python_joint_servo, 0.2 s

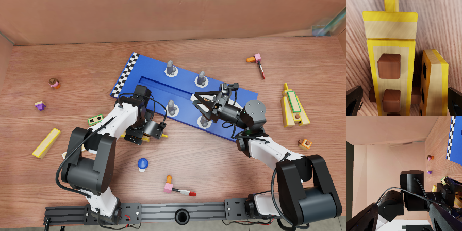R joints 10 90 30 58 -52 90, 345 -58 229, 48 88 -2, -2 -1 -100, 57. L joints -17 109 64 -45 0 94, 310 153 27, 2 0 -100, -93 37 -2, 93. Camera 32 32 909, 36 -1 -93, -4 -100 0
right.servo_j([0.166, 1.563, 0.528, 1.004, -0.912, 1.571])
right.gripper.move(0.057)
left.servo_j([-0.291, 1.895, 1.123, -0.785, -0.006, 1.642])
left.gripper.move(0.093)

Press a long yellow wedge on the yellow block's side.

right.gripper.move(0.058)
left.servo_j([-0.287, 1.913, 1.130, -0.791, 0.001, 1.646])
left.gripper.move(0.094)
